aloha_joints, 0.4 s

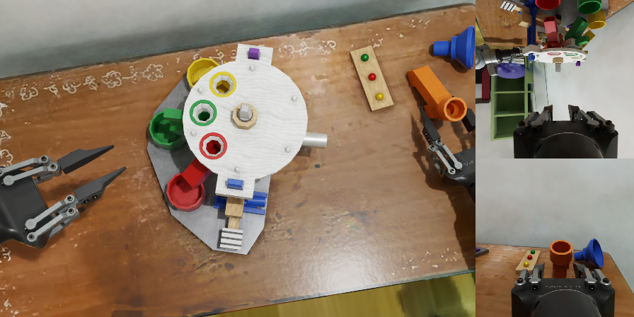R joints -47 29 -31 85 59 26 6, 577 -292 39, 92 33 -20, 34 -94 0, 50. L joints 28 -4 35 -113 109 17 -29, 445 145 264, 50 -85 -14, 86 51 0, 27. Camera 308 -7 864, 23 2 -97, 0 -100 -2
[0.480, -0.062, 0.616, -1.972, 1.905, 0.298, -0.506, 0.26, -0.822, 0.512, -0.534, 1.486, 1.034, 0.450, 0.108, 0.49]

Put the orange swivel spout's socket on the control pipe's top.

[0.480, -0.062, 0.616, -1.972, 1.905, 0.298, -0.506, 0.28, -0.801, 0.541, -0.532, 1.454, 1.031, 0.435, 0.096, 0.50]
